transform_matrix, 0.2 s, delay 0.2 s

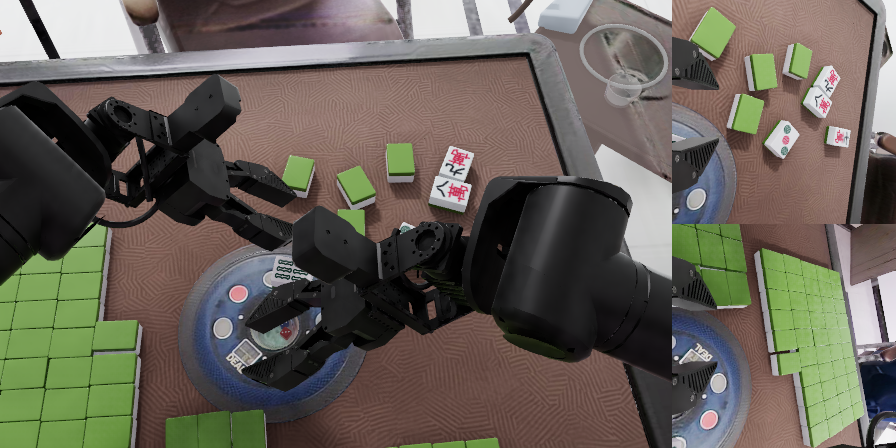R 386 96 86, -6 74 -67, 99 -5 -15, 50. L 553 60 77, 8 -65 -75, -98 -17 4, 46. Camera 161 28 752, 49 -3 -87, -7 -100 0
right matrix: 0.144 0.988 -0.060 0.386 0.675 -0.053 0.736 0.096 0.724 -0.146 -0.674 0.086; gripper: 0.050
left matrix: 0.159 -0.984 0.083 0.553 -0.739 -0.174 -0.651 0.060 0.655 0.042 -0.755 0.077; gripper: 0.046

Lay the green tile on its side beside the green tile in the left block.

right matrix: 0.152 0.988 0.013 0.446 0.652 -0.111 0.750 0.076 0.743 -0.106 -0.661 0.082; gripper: 0.049
left matrix: 0.366 -0.901 0.233 0.597 -0.690 -0.431 -0.581 0.053 0.624 0.052 -0.780 0.080; gripper: 0.047
